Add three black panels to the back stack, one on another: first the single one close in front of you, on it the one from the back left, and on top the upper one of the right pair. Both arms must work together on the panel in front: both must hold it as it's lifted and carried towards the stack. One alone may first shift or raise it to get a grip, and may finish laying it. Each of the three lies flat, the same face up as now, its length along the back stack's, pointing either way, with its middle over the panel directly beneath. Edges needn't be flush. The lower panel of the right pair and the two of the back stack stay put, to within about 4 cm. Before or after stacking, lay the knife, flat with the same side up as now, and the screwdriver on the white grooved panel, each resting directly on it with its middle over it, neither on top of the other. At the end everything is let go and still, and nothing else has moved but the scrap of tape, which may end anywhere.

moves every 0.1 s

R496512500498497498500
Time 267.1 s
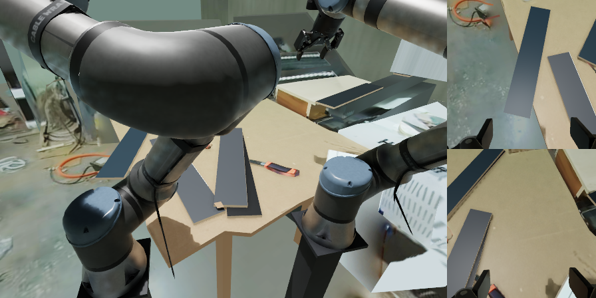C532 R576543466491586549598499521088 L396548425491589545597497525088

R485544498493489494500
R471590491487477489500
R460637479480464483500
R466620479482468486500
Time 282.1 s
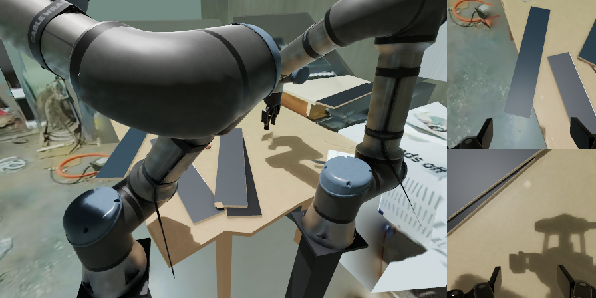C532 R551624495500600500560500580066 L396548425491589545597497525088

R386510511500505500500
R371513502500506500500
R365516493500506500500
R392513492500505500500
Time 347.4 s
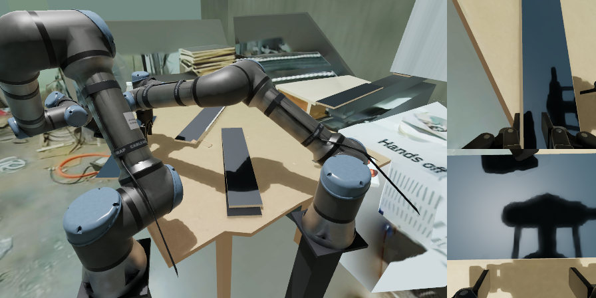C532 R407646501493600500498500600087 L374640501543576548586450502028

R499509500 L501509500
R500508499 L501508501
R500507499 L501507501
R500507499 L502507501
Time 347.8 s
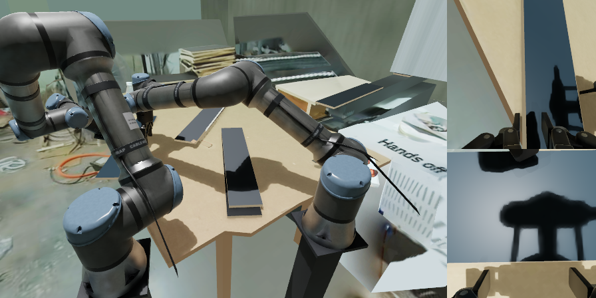C532 R407648501493600500498500600087 L374641501543576548586450502028

R500506499 L501505500
R499504499 L502504500
R498503499 L503503500
R497503499 L504502500
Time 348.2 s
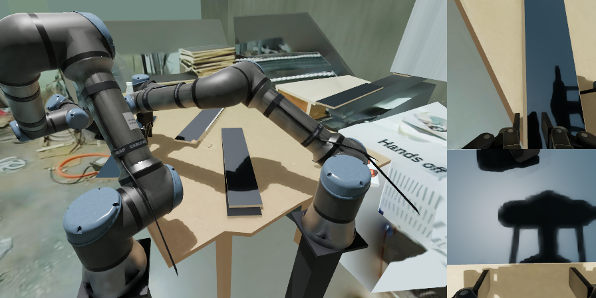C532 R407649501494600500498500600087 L375642501543576548586450502028

R496502500 L504502500
R495501500 L505502500
R496501500 L505501500
R496502499 L505501501
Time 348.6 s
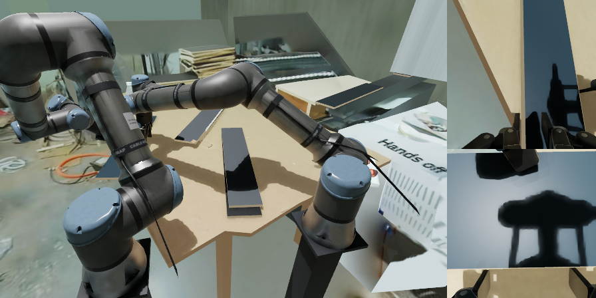C532 R406649501493600500498500600088 L375643501544576548586450502028

R497502499 L504501501
R497501499 L503500501
R497501498 L503500501
R497500498 L503500500
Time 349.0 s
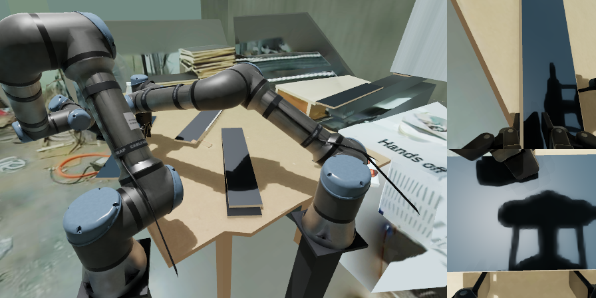C532 R405649501493600500498499600088 L376643501544576548586450502028

R497500498 L503500500
R498500498 L502500500
R498500498
R498500498
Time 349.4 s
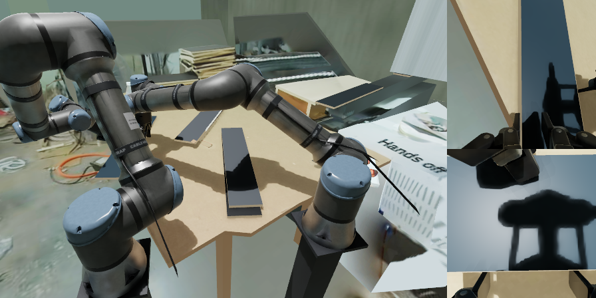C532 R405649501494600500498500600088 L377643501543576548586450502028

R498500498
R499500499
R499500499
R499500499
R499500499
R497499498 L504500500
R495497497 L506501501
R495495497 L506499501
R494494497 L505497501
R494489497 L505493501
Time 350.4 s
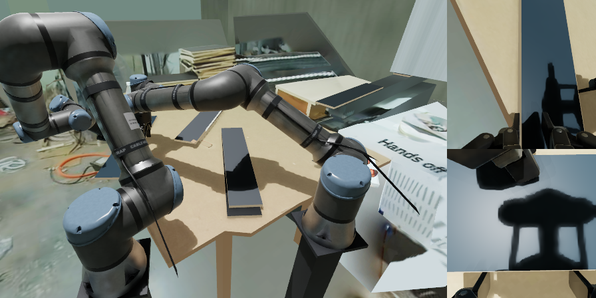C532 R405649501494600500498500600088 L377643501543576548587450502029

R494485497 L505488500
R494479497 L505481501
R495472497 L505475501
R494466498 L505470501
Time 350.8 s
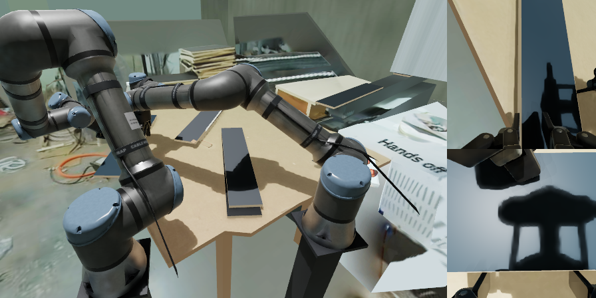C532 R405647501495600500498500600088 L377640501543577548587450502029

R494461498 L505466501
R494467498 L505473501
R494475498 L505481501
R495482498 L505488501
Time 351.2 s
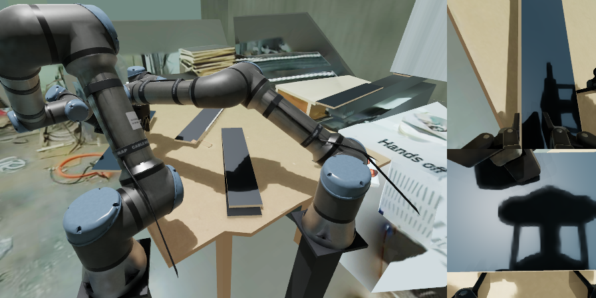C532 R405640501495600500498500600088 L377633501543577548587450502029

R495487498 L505494501
R495490498 L505496501
R494491498 L505497501
R494492498 L505498501
R494492498 L505498501
R494492498 L505498501
R494492498 L505499501
R494492498 L505499501
R499492501 L509498505
R504492504500501502500 L514498509500502499500
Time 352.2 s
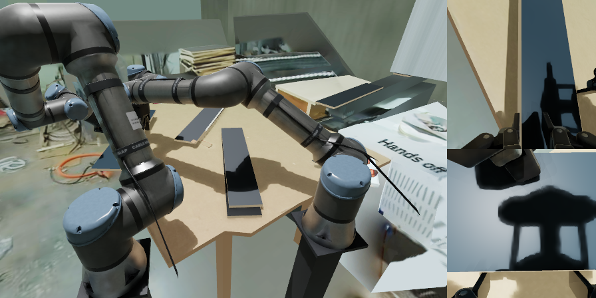C532 R405639501495600500498500600088 L377632501543577548587450502029

R508492508 L518498513
R510492509 L521498515
R512492510 L522499515500502499500
R513492511500501502500 L523499516
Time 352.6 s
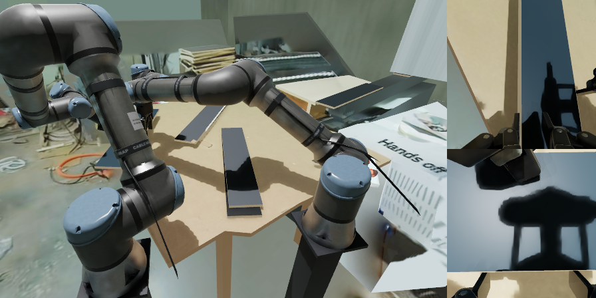C532 R408638504495600500499500600088 L380631504543577548587450501029

R513493511 L524499516500503500500
R513493512500502502500 L524499517
R513493512 L524500517
R514493512 L524500517500503499500
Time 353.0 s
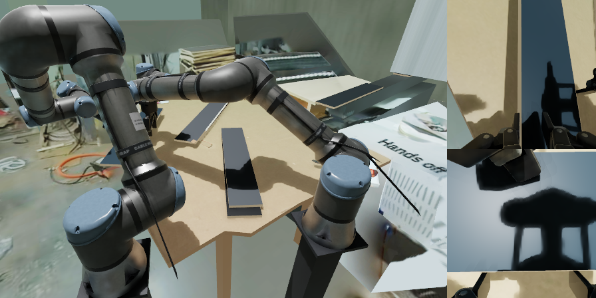C532 R412638506495600500501500600088 L384631507543577547587451500029

R514493512500502502500 L525500517
R512493511 L523500516
R512493511 L523500516
R512493511501502502500 L523500516500502499500
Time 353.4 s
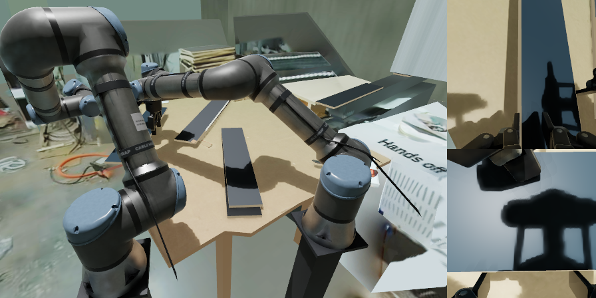C532 R417638510495600500503501600088 L389631511544577546587451499029

R513493511 L524500516
R513493512 L524500516500503499500
R514493512501501502500 L525500516500503499500
R514493512500501502500 L525500517500503499500
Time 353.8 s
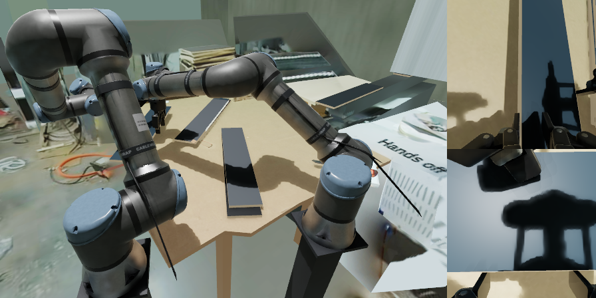C532 R422638513495600500504500600088 L394631515545577546587451497029

R514493513 L525500517500503499500
R512493511500501502500 L523500516
R512493511 L523500515
R512493511500502502500 L523500515500502499500
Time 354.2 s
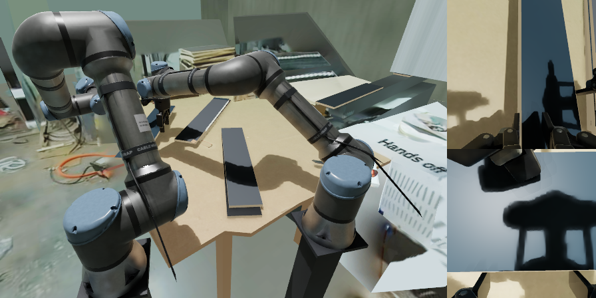C532 R426638516495600500505500600088 L398631518546577545587450496029

R512493511 L524500516
R513493512 L524500516500503499500
R513493512501502502500 L525500517
R513493513 L525500517500503499500
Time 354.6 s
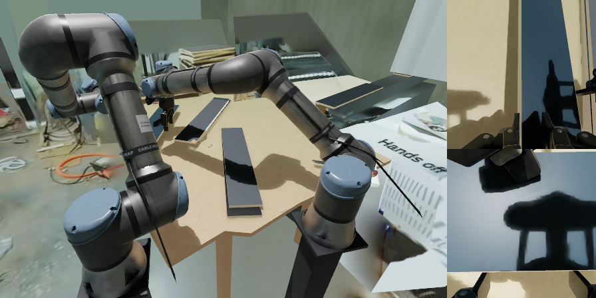C532 R431638519495600500507500600088 L403631522547577544587450495029

R513493513 L525500516
R512493511501501502500 L524500515
R512493511 L524500515500503499500
R512493512500501502500 L524500515
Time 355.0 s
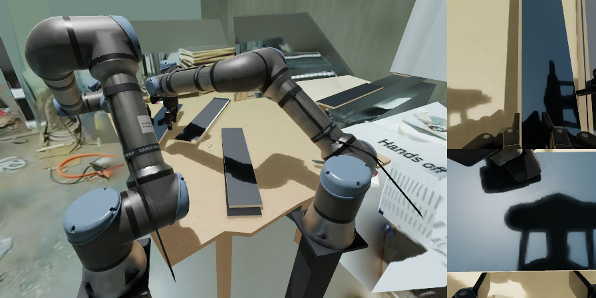C532 R435638523495600500509500600088 L407631525547577544587450493029

R512493512500502501500 L524500516
R513494512 L525500516500503500500
R513494512 L525500516
R514493513500502502500 L526500516
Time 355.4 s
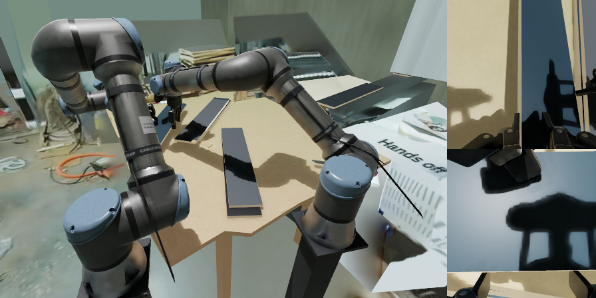C532 R439638526495600500510500599088 L411631529548577543587451492029

R514493513 L526500516500503499500
R512493512 L525500515
R512494512 L524501515499503499500
R512494512501501502500 L524501515
